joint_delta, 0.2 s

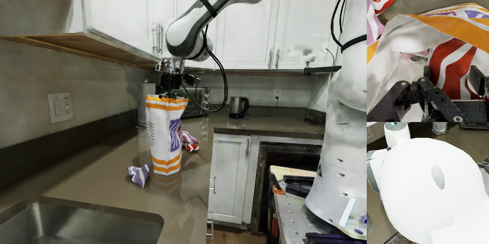R joints -9 1 0 -131 4 139 -18, 544 -76 177, 13 2 -99, -13 99 1, 55. Camera 236 538 309, 35 -91 -21, -93 -36 2

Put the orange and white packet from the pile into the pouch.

R500516501489524541480462
